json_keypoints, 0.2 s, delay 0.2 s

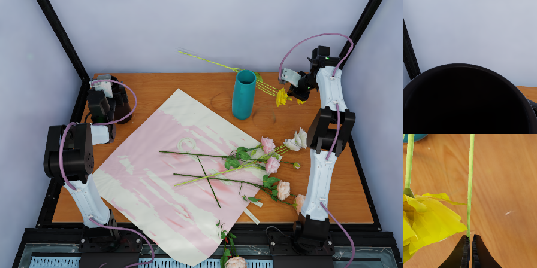R 556 -337 105, 32 30 -90, 90 -39 19, 2. L 528 363 181, 98 11 -13, 12 -99 0, 79. Camera -173 -5 959, 53 2 -85, 2 -100 -2
{"right": {"points": [518.2, -372.9, 213.2, 546.5, -332.4, 103.2, 566.1, -340.8, 107.3]}, "left": {"points": [409.5, 349.7, 196.8, 533.4, 314.1, 180.7, 521.9, 412.7, 180.5]}}

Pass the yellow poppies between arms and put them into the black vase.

{"right": {"points": [519.9, -371.8, 210.5, 548.7, -331.9, 100.6, 566.7, -339.6, 104.3]}, "left": {"points": [409.8, 349.6, 196.7, 533.0, 319.5, 180.8, 522.9, 407.0, 180.7]}}
